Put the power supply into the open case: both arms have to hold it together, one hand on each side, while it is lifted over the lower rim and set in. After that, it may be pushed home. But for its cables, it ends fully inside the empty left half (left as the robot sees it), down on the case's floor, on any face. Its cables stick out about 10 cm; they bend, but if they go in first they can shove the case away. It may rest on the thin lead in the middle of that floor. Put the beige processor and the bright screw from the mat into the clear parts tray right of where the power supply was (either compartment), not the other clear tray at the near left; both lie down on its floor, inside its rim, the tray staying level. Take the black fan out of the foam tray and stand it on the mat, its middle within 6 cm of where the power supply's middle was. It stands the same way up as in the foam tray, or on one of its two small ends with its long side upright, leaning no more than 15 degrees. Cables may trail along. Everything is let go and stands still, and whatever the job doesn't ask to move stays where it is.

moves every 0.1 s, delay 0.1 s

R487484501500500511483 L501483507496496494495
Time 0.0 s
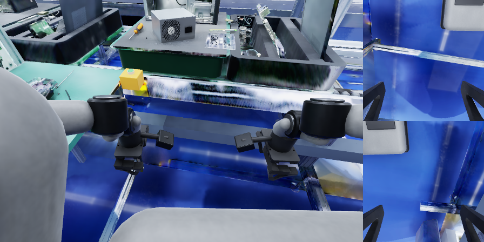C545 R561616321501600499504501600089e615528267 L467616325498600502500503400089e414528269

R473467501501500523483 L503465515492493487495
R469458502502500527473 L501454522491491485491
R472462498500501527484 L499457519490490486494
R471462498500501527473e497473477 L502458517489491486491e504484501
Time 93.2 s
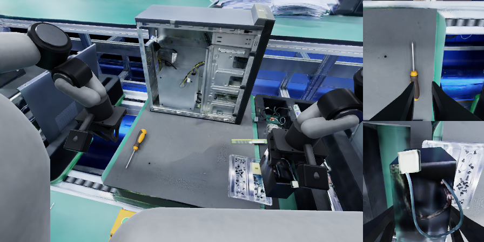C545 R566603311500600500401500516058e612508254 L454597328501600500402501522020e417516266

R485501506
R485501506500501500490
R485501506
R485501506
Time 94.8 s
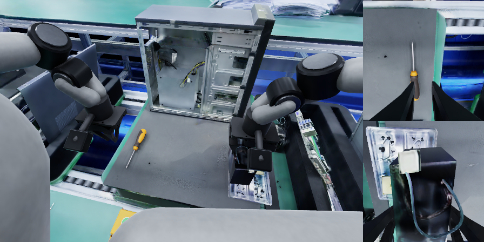C545 R544602320500600500401500517058e607512272 L454597328501600500402501522020e417516266

R487502506
R487501507
R487501507
R486501508
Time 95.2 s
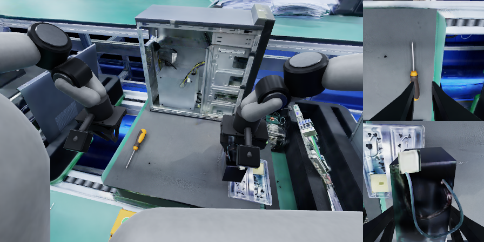C545 R539602323500600500401500517058e605514276 L454597328501600500402501522020e417516266

R485502507
R485502507500502500490
R485501508
R486501507
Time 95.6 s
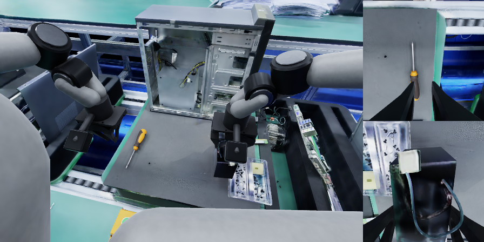C545 R533602325500600500402500518058e602515281 L454597328501600500402501522020e417516266

R487501507
R487502506
R486501507
R485501507
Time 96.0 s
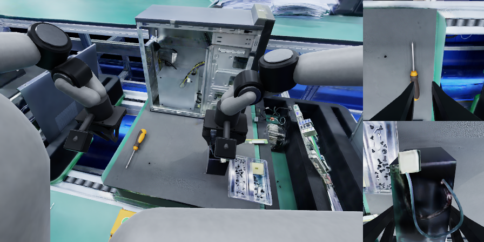C545 R529602328500600500402500518058e599517284 L454597328501600500402501522020e417516266

R485501507
R485502507
R485501507500502500490
R485501507
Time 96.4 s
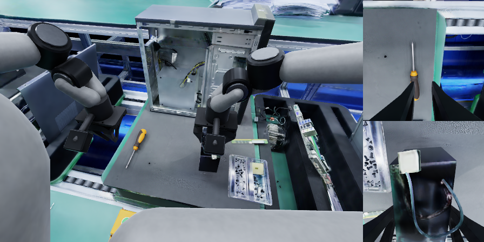C545 R523602330500600500402500518058e596519288 L454597328501600500402501522020e417516266

R487501507
R487502507
R486502507
R484501507
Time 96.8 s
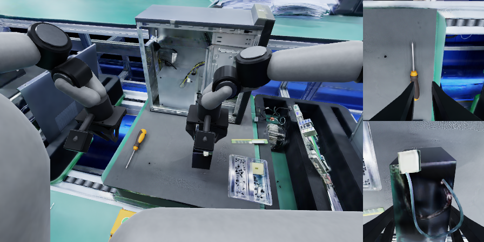C545 R518602333500600500402500519058e593520292 L454597328501600500402501522020e417516266

R484501506
R485501506499502500490
R485501506
R485501507
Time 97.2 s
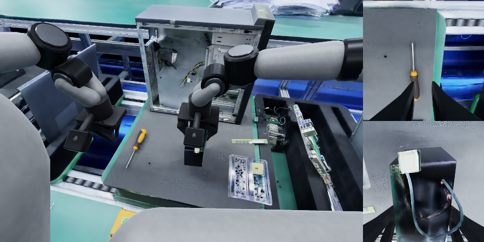C545 R513602335500600500402500520058e589522295 L454597328501600500402501522020e417516266

R486501506
R491501504
R493504503
R494507503
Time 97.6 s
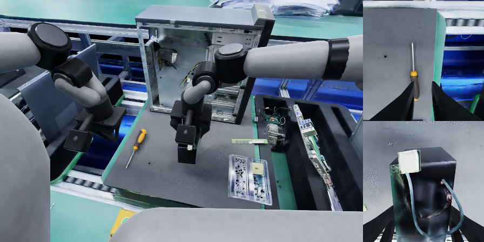C545 R509602337500600500402500520058e586524298 L454597328501600500402501522020e417516266

R493508504
R494508504
R494507505
R495506504
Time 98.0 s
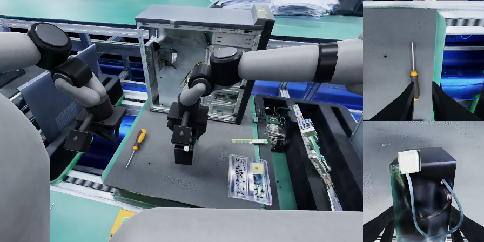C545 R506605337500600499402500520058e584526299 L454597328501600500402501522020e417516266

R495506504
R496506504
R497505504
R498505503
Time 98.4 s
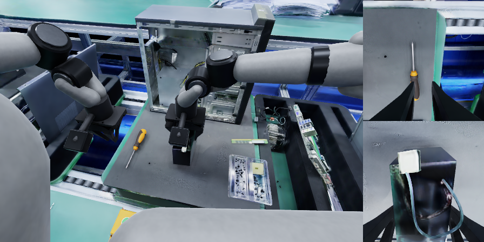C545 R505606338500600499402500520058e582527300 L454597328501600500402501522020e417516266

R499506503
R499507503
R499507502
R499507502
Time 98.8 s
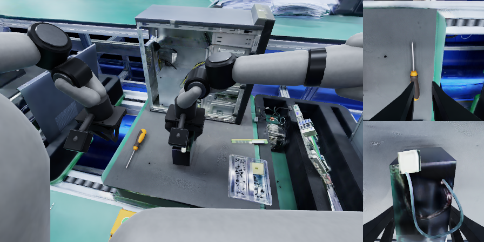C545 R505607338500600499402501520058e582528300 L454597328501600500402501522020e417516266

R499507502
R499506502
R499506502
R499507502
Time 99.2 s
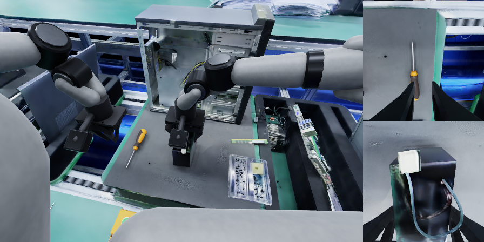C545 R505609338501600499402501520058e582529301 L454597328501600500402501522020e417516266

R499508502
R498506502
R498503502
R498503502
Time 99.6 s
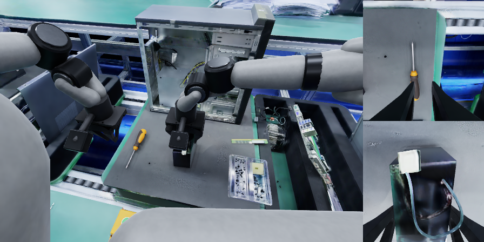C545 R505610338501600499402501520058e582530301 L454597328501600500402501522020e417516266

R498503502
R499502501
hold
hold
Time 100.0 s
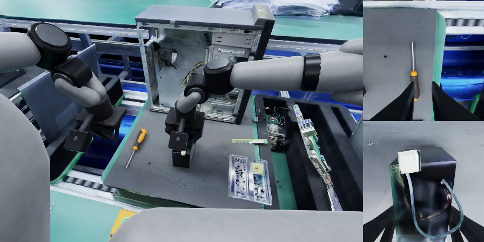C545 R505611339500600499402501521058e581530301 L454597328501600500402501522020e417516266

hold
hold
R500499501500501500515
R500499500500501500515
R500499500500500500512
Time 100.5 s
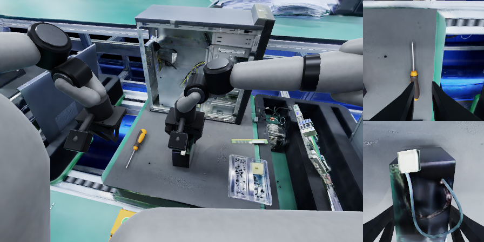C545 R505611339500600500402500521065e581530301 L454597328501600500402501522020e417516266

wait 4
R500493500
R500487500
R501484499
R501487500
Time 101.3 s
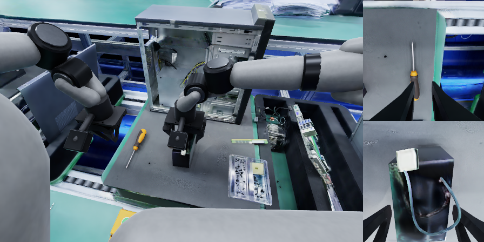C545 R505610339500600500402500522071e581529301 L454597328501600500402501522020e417516266

R502487498
R503485496
R503481496
R504480497
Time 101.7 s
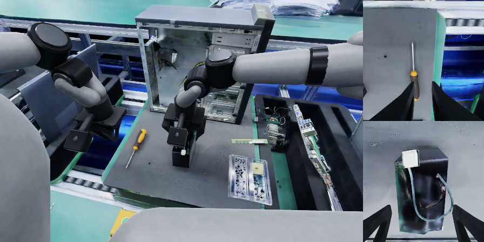C545 R504605338500600500402500521071e582527300 L454597328501600500402501522020e417516266

R504482496
R504484497
R503484497
R504483497
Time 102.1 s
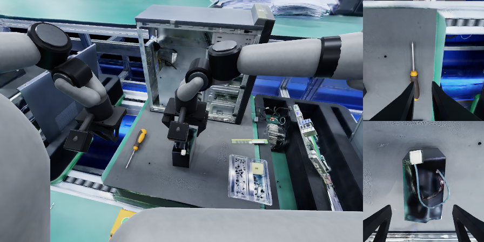C545 R505600337500600500402500521071e584524299 L454597328501600500402501522020e417516266

R504481496
R504481496
R504482496
R504483496
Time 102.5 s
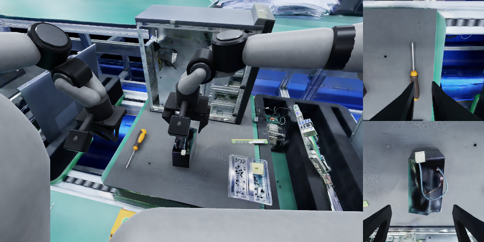C545 R505594335499600500402500521071e585520297 L454597328501600500402501522020e417516266

R503488498e501487495
R502493499e499490497
R501496499
hold
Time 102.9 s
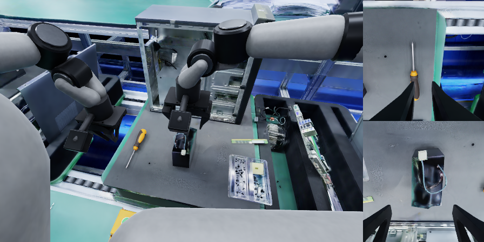C545 R506590335500600500402500521071e585517296 L454597328501600500402501522020e417516266

hold
hold
hold
hold
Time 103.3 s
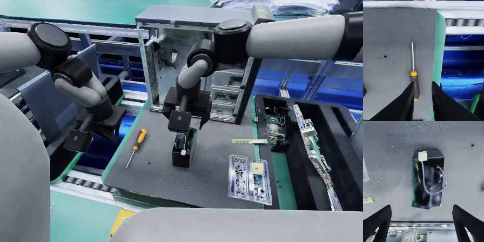C545 R506590334500600500402500521071e585517296 L454597328501600500402501522020e417516266

hold
hold
hold
hold
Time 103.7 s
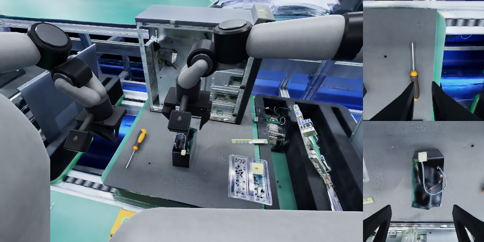C545 R506590334500600500402500521071e585517296 L454597328501600500402501522020e417516266

hold
hold
hold
hold
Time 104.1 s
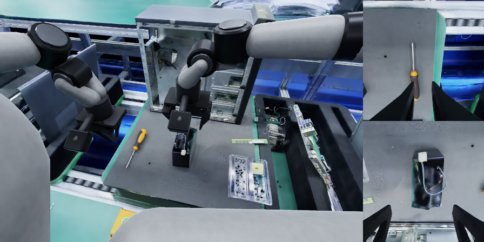C545 R506590334500600500402500521071e585517296 L454597328501600500402501522020e417516266

hold
hold
hold
hold
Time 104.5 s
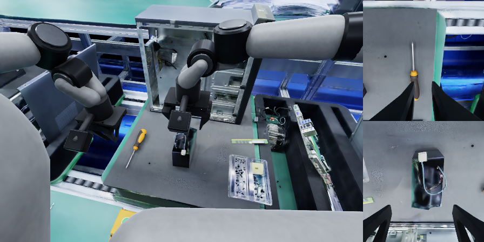C545 R506590334500600500402500521071e585517296 L454597328501600500402501522020e417516266

done
